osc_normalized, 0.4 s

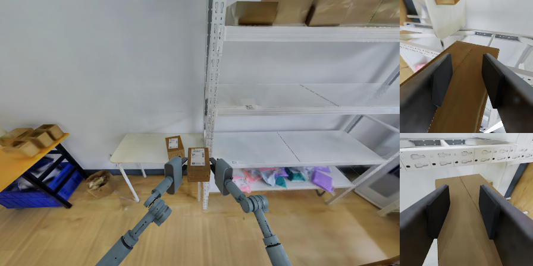R 681 -75 279, 90 35 -28, -29 -1 -96, 37. L 677 73 284, 88 -31 -36, 38 0 92, 38. Base. Camera 168 -1 883, 80 -1 -61, 0 -100 1

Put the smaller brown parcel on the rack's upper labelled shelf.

[0.000, 0.000, 0.000, 0.000, 0.000, 0.000, 0.18, 0.000, 0.000, 0.000, 0.000, 0.000, 0.000, 0.19, -0.020, -0.117, -0.020]
